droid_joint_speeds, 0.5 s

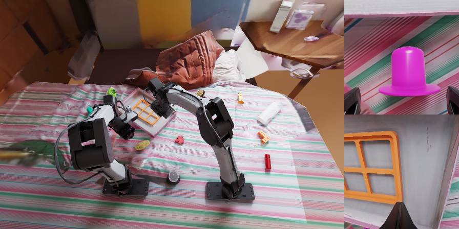R joints 42 122 102 -53 -4 78, 348 102 82, 17 24 -96, -55 -78 -29, 0. L joints 15 87 49 -44 8 50, 263 275 43, 16 -10 -98, -59 -81 -1, 84. Camera -160 4 842, 56 4 -83, 4 -100 -2

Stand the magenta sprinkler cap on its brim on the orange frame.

[0.00, 0.00, 0.00, 0.00, 0.00, 0.00, 1.00, 0.01, 0.01, -0.02, 0.04, 0.00, 0.01, 0.14]
